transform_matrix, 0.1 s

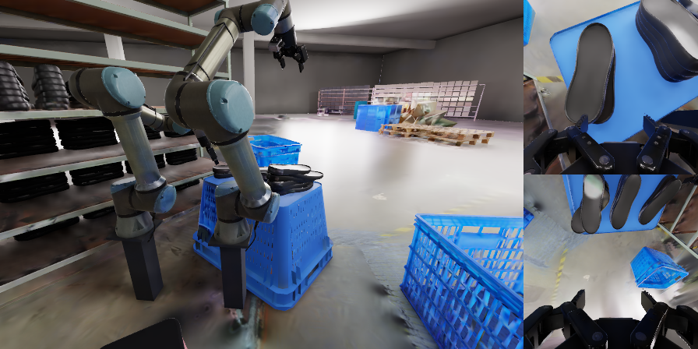R 254 -461 1052, 65 -23 -72, 52 83 20, 88. L 392 -44 586, 16 -30 -94, -88 -47 0, 87. Camera -783 -431 920, 94 10 -32, 10 -99 -1
right matrix: -0.550 0.520 0.654 0.254 0.507 0.830 -0.233 -0.461 -0.664 0.203 -0.720 1.052; gripper: 0.088
left matrix: 0.445 -0.881 0.163 0.392 -0.829 -0.473 -0.298 -0.044 0.340 -0.003 -0.941 0.586; gripper: 0.087

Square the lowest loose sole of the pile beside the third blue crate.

right matrix: -0.550 0.520 0.654 0.254 0.508 0.829 -0.233 -0.461 -0.663 0.204 -0.720 1.052
left matrix: 0.381 -0.914 0.139 0.428 -0.860 -0.406 -0.309 0.008 0.339 -0.002 -0.941 0.574; gripper: 0.088
